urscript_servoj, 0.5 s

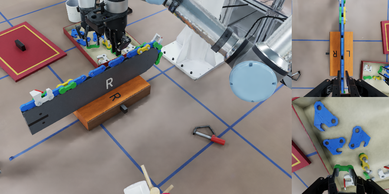R joints 32 -91 105 -46 111 -174, 371 -326 47, 12 29 -95, -92 40 0, 50. L joints -34 -152 -91 -68 -113 -65, 455 -25 241, 0 0 -100, 0 -100 0, 20. Camera 936 621 904, -47 -46 -75, -75 66 7
servoj([0.5622, -1.5880, 1.8363, -0.8032, 1.9357, -3.0338]) # right
rq_move(108) # right
servoj([-0.6006, -2.6545, -1.5914, -1.1809, -1.9674, -1.1358]) # left
rq_move(196) # left

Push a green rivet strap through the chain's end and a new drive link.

servoj([0.5853, -1.6212, 1.9045, -0.8426, 1.9543, -3.0472]) # right
rq_move(225) # right
